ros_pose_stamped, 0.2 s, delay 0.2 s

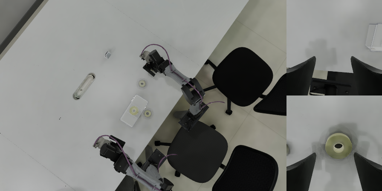R 425 -296 40, 45 4 -89, 10 -100 0, 82. L 272 264 188, 48 9 -87, 18 -98 0, 75. Camera 261 7 1466, 6 -7 -100, -76 -65 0
right_pose: {position: {x: 0.4254, y: -0.2962, z: 0.0399}, orientation: {x: -0.972, y: -0.048, z: -0.231, w: 0.011}}
right_gripper: {position: 0.0823}
left_pose: {position: {x: 0.2725, y: 0.2643, z: 0.1879}, orientation: {x: -0.964, y: -0.088, z: -0.249, w: 0.022}}
left_gripper: {position: 0.0753}

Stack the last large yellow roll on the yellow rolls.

right_pose: {position: {x: 0.4348, y: -0.3006, z: 0.0495}, orientation: {x: -0.967, y: -0.055, z: -0.249, w: 0.013}}
left_pose: {position: {x: 0.2725, y: 0.2643, z: 0.1877}, orientation: {x: -0.964, y: -0.088, z: -0.250, w: 0.022}}
left_gripper: {position: 0.0762}
